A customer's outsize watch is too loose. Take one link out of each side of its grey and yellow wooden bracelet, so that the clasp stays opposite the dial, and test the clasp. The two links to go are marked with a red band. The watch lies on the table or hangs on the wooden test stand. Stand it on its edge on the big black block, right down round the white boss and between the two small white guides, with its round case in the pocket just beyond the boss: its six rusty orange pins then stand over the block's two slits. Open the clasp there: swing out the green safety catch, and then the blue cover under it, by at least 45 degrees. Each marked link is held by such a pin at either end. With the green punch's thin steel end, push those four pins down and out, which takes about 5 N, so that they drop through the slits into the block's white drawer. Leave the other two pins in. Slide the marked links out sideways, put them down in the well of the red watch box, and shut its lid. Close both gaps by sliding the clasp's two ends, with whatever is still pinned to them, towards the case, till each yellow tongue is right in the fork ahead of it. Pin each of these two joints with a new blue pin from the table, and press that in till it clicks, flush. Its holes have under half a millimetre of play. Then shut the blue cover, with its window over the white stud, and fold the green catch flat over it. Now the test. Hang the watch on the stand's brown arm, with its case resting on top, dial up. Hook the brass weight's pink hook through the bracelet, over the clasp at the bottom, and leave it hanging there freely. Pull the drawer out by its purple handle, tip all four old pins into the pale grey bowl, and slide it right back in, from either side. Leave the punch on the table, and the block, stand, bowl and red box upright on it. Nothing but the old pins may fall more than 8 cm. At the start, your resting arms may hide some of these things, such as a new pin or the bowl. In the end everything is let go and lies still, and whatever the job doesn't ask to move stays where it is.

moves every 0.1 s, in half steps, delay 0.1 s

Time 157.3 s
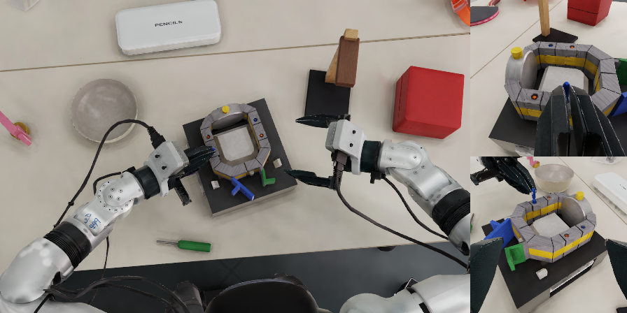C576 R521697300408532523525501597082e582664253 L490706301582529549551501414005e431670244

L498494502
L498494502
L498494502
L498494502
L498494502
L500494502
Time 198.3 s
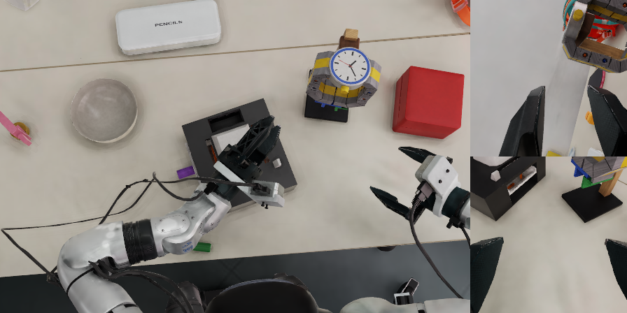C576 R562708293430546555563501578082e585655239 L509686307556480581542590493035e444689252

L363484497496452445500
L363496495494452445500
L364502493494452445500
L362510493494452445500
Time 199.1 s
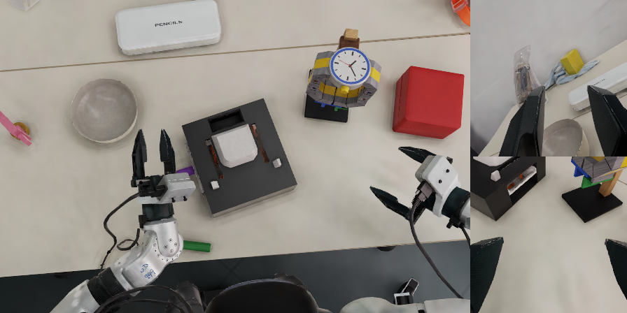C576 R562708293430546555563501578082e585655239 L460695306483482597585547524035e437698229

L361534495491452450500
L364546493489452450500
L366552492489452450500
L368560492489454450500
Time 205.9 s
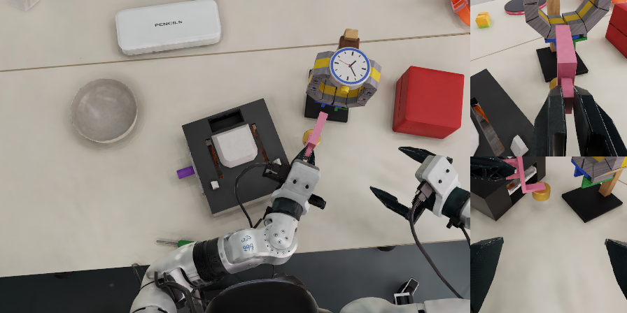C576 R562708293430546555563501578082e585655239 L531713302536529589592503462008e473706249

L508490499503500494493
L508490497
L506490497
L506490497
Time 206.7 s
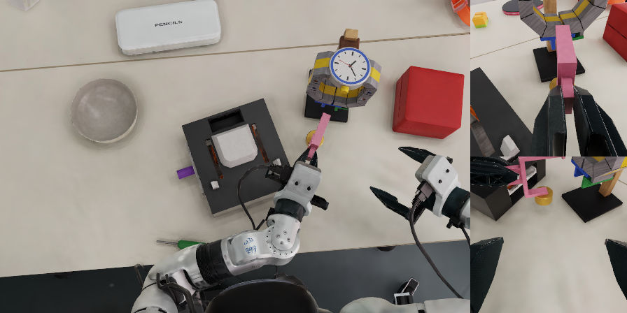C576 R562708293430546555563501578082e585655239 L532712302537527589592501461008e475706248

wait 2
L508496517500496502493
L518492533498494502493
L519496549497494504493
L515506555
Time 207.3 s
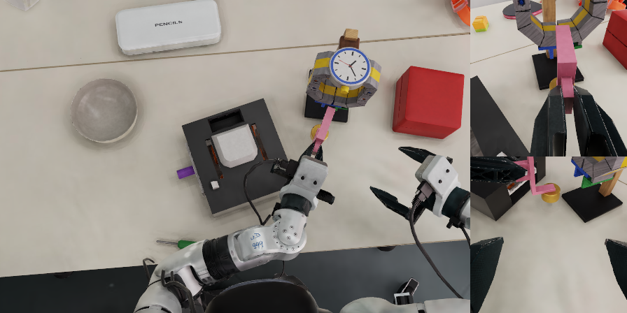C576 R562708293430546555563501578082e585655239 L535710307535527590593502463008e478704250

L514510557
L517508555
L519504555
L516504557
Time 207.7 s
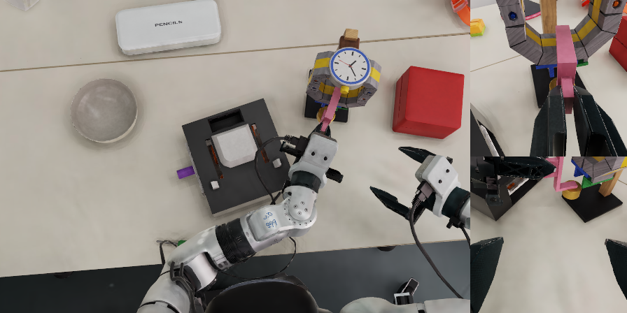C576 R562708293430546555563501578082e585655239 L539711316534528589593502464008e483700254

L505504539
L497504520
L497502506
L499498504
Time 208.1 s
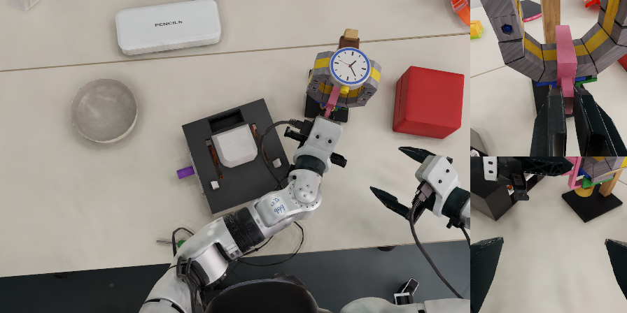C576 R562708293430546555563501578082e585655239 L540711320534529590593502464008e486697256

hold
L500496502
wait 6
L502504500
L506510501
L504516503
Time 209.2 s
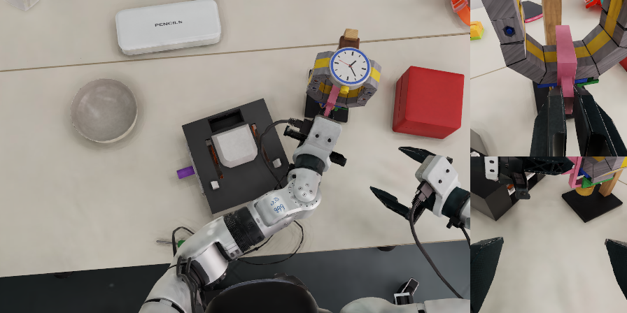C576 R562708293430546555563501578082e585655239 L540712321534529590594501465008e486697256

L502520500
L500514498
L503510496
L503508496
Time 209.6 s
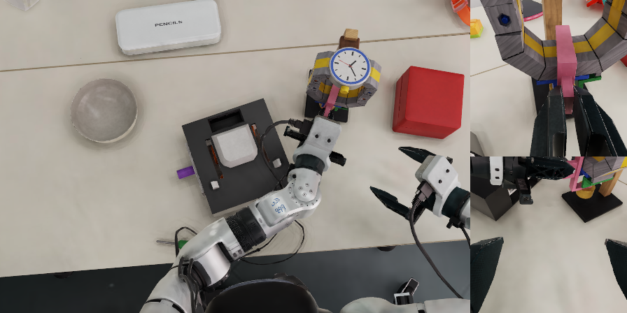C576 R562708293430546555563501578082e585655239 L540713321533528590594502465008e487697256

L500508498
L500506498498500500523
L503506496498500500523
L501508496498500502517
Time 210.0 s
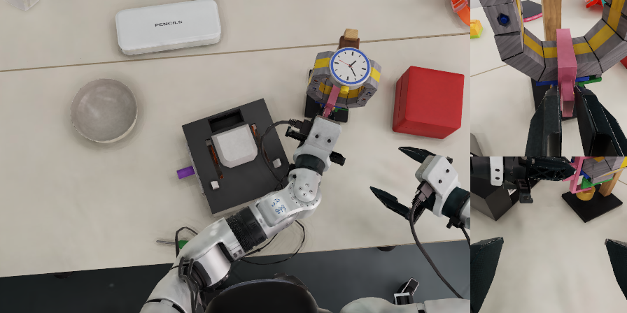C576 R562708293430546555563501578082e585655239 L541713321534528590594501465027e487697255

L498508498
L498508500
L498506500
L498504500
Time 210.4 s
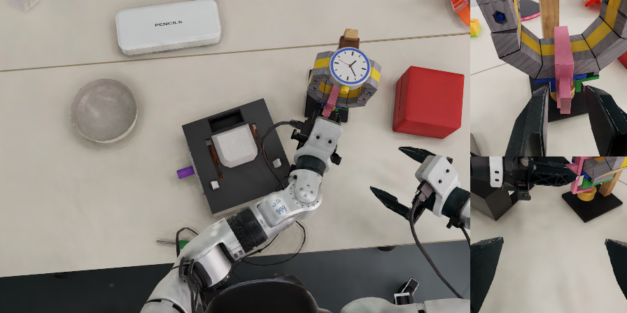C576 R562708293430546555563501578082e585655239 L540714321533529590594502465029e486698255

L491498479
L480494457
L471484433
L475474420
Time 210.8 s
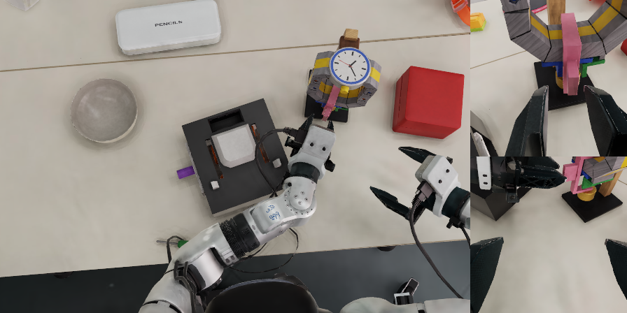C576 R562708293430546555563501578082e585655239 L537714315532530590594502466029e483701253

L488474442
L498484471
L503492492
hold
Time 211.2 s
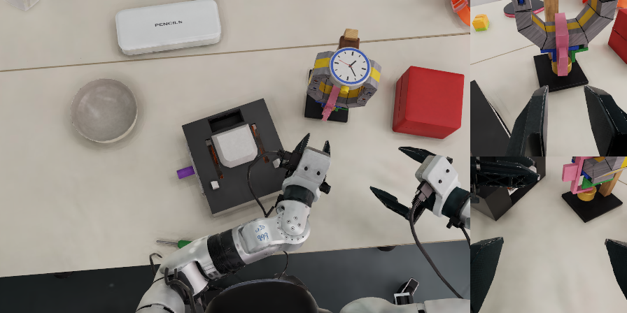C576 R562708293430546555563501578082e585655239 L535711308534528590593503464029e479704251

hold
hold
hold
L492478487
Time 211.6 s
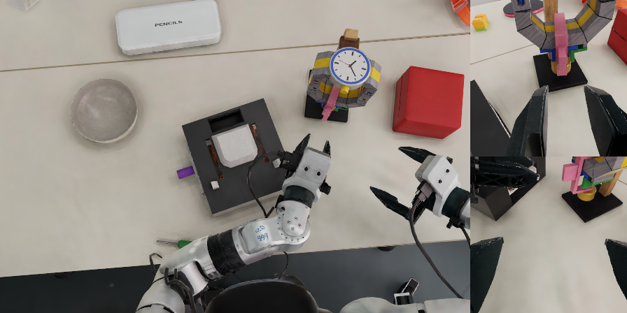C576 R562708293430546555563501578082e585655239 L535711308534529590593502464029e478704251

L485456476
L447444491494516517500
L410444512487530537500
L383458512485540552500
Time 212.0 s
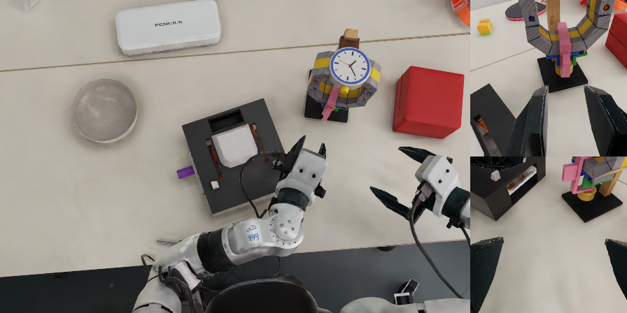C576 R562708293430546555563501578082e585655239 L525703308535535587590512459029e471700254

L384476494484546556500
L375502481488544561500
L377514473493540562500
L384532464500536559500
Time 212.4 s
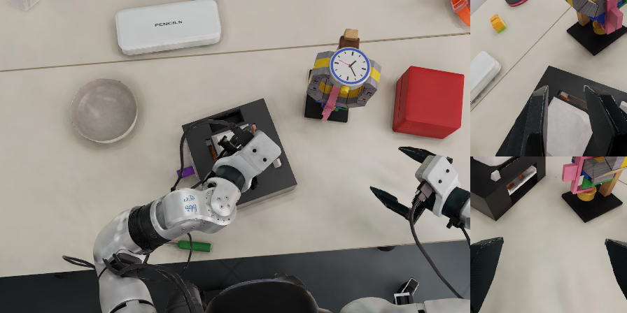C576 R562708293430546555563501578082e585655239 L503702305540556573567537435029e451688257

L390540461508532556500
L401552454515528551500
L412558449520526545500
L427568445521524537500
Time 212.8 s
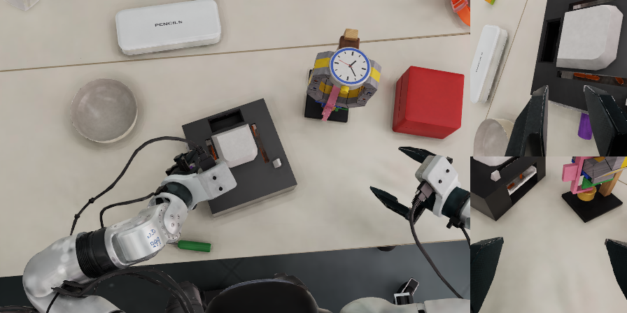C576 R562708293430546555563501578082e585655239 L482713297529565570539559429029e434679245

L437574443524522534500
L468544465520516519500
L489512490513510508500
L499492508508504501500
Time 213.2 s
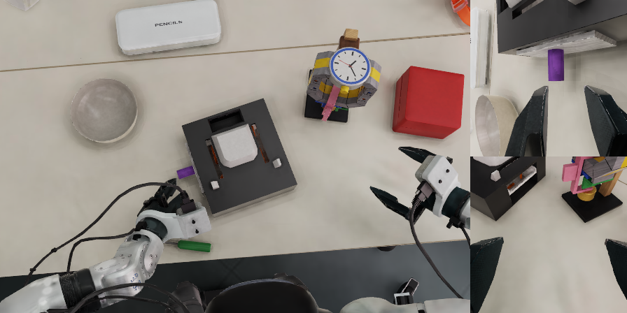C576 R562708293430546555563501578082e585655239 L475722289528562573524569432029e428676234

L493496507
L491496509
L489498509
L493498507
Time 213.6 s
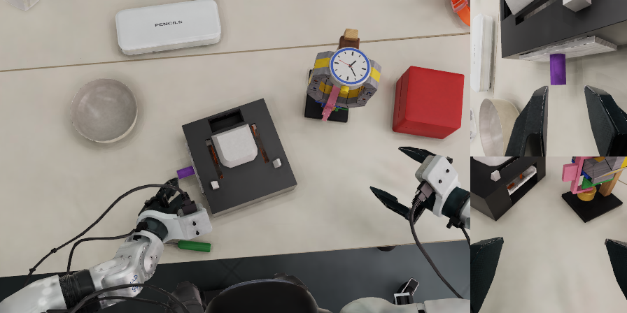C576 R562708293430546555563501578082e585655239 L474722289528562573523570432029e428676234

L495498503
hold
hold
hold
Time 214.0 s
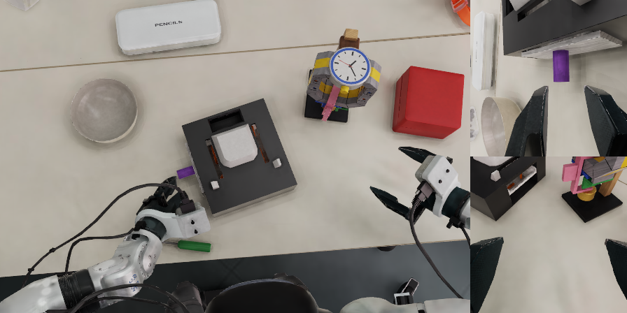C576 R562708293430546555563501578082e585655239 L474722290528561574523570433029e429676235

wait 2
L508508513
L517516527
L518530545
L511544552499498506500
L505534535
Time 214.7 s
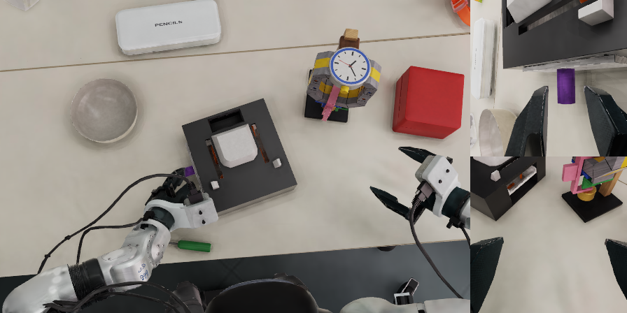C576 R562708293430546555563501578082e585655239 L478726296528561574524570433029e431680239

L496518516
L495504503
hold
L502500500500500500471
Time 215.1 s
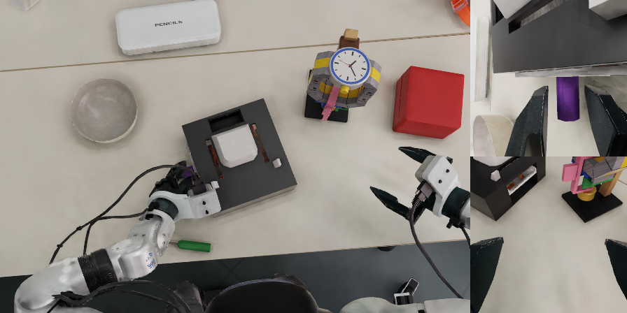C576 R562708293430546555563501578082e585655239 L477728298527562574523571433029e433683241

L502498500500500500471
L502498500500500500484
L502500500498500500485
L502500500498500500485
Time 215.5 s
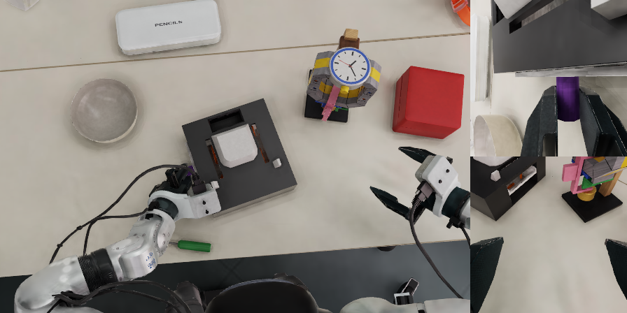C576 R562708293430546555563501578082e585655239 L477728298526562574523571433016e433683241

L502500500500500500485
L495500495
L485500494
L479500491
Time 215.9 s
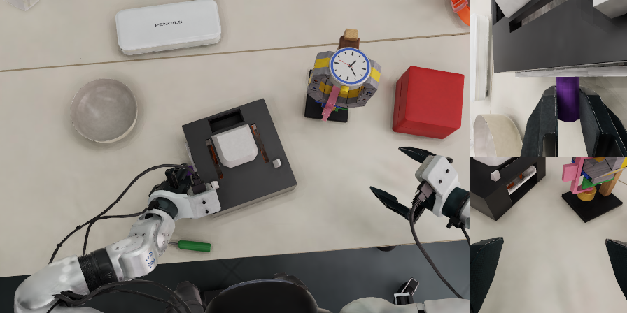C576 R562708293430546555563501578082e585655239 L476728298526562574523570433016e432682241

L477500491
L485500494
L492500497
hold
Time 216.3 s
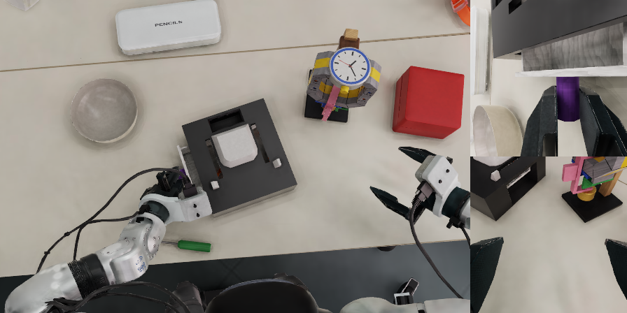C576 R562708293430546555563501578082e585655239 L473728297526562574523571433016e431680238

hold
hold
hold
hold
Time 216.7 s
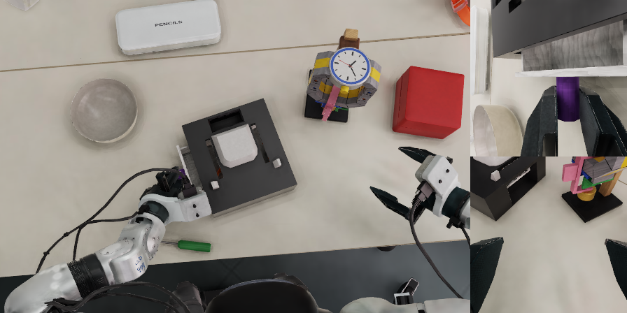C576 R562708293430546555563501578082e585655239 L473728297526562574523571433016e431680238

hold
hold
hold
hold
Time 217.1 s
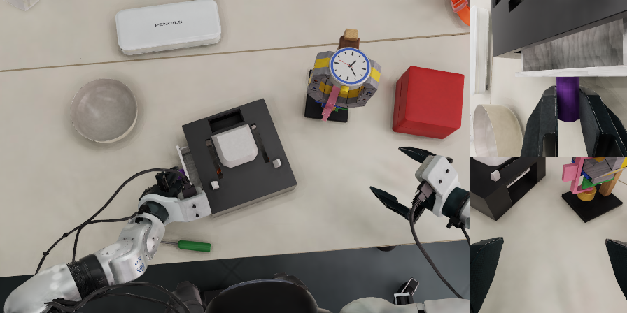C576 R562708293430546555563501578082e585655239 L473728297526562574523571433016e430680238

hold
L477500493
L452500483
L439500477
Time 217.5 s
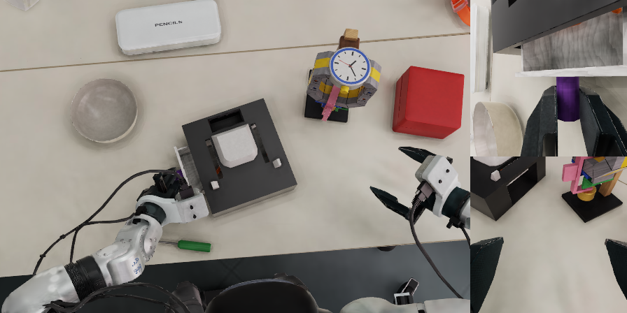C576 R562708293430546555563501578082e585655239 L469728295526562574523571433016e429677235

L434498479
L436498479
L438498479
L436498479
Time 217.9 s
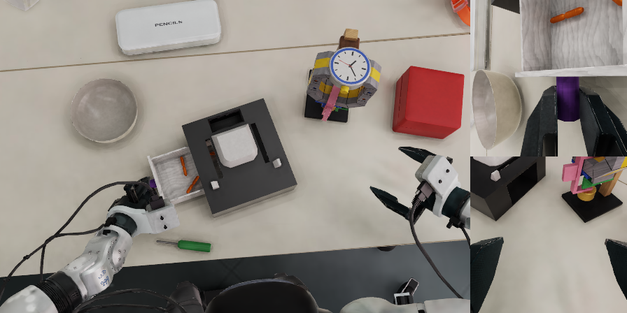C576 R562708293430546555563501578082e585655239 L457728291526562574523571433016e427670228

L434500479
L434500479
L432500479
L430500478
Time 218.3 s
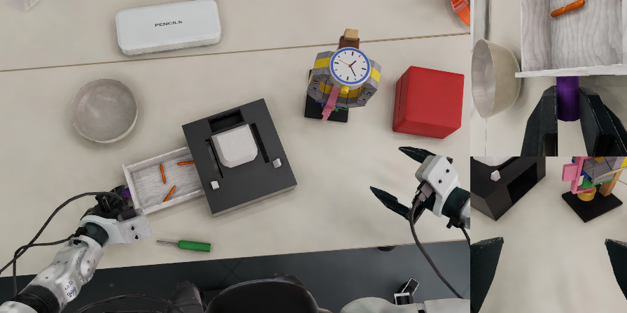C576 R562708293430546555563501578082e585655239 L446728287527562574522571433016e426665224

L426500478
L449498487
L473498494
L486464500
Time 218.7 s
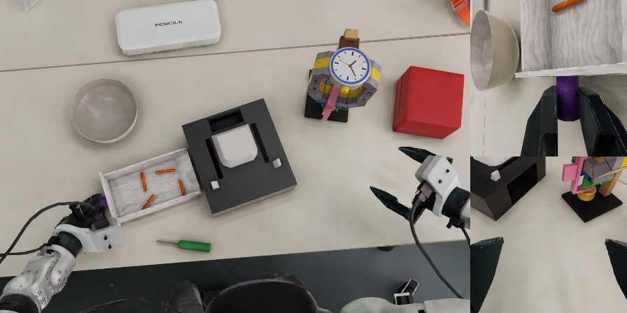C576 R562708293430546555563501578082e585655239 L439728284529561574522571433016e427662222

L488432498
L492408503
L503402506501496494490
L501436506501496494490
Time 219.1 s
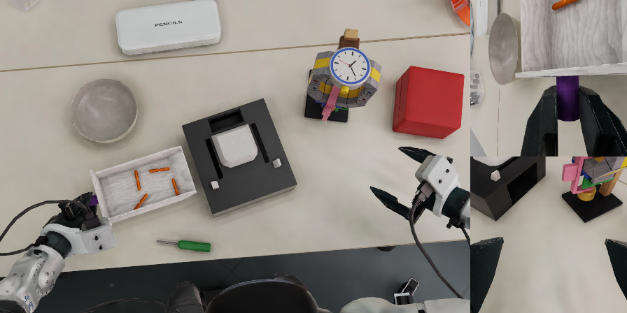C576 R562708293430546555563501578082e585655239 L437715284527563573520570432016e428655220

L501470506501496494490
L459492519503476496490
L414494535502456500490
L381494544502440502490
